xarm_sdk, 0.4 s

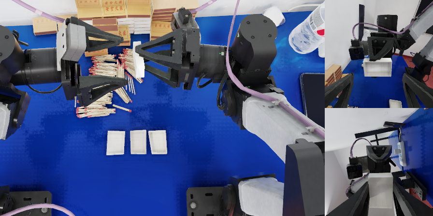R 245 -39 215, 9 99 -4, -18 -2 -98, 32. L 235 4 217, 8 -100 -1, -98 -8 19, 75. Camera -2 0 852, 24 -10 -97, -3 -99 10
right.set_servo_cartesian([244.8, -38.6, 214.6, -92.3, 10.3, -5.7])
right.set_gripper_position(300)
left.set_servo_cartesian([235.0, 3.9, 217.4, 92.1, -79.1, 2.8])
left.set_gripper_position(710)

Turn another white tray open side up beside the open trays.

right.set_gripper_position(243)
left.set_servo_cartesian([237.2, -21.3, 216.3, 95.4, -77.8, -0.5])
left.set_gripper_position(652)
